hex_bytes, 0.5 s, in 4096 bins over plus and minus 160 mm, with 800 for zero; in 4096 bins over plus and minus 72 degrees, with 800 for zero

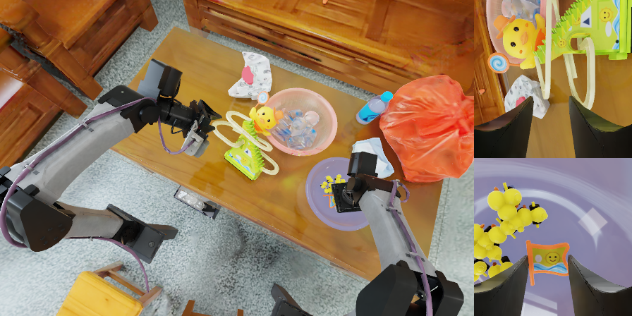R 340 748 105, 35 94 2, 7 -1 -100, 41. L -62 558 295, 80 60 -4, -52 67 -53, 37. Camera 986, 0 95 32, 100 0 0

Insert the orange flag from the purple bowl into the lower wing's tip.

8008008008008008009A774C7DB8E58047FC80393D
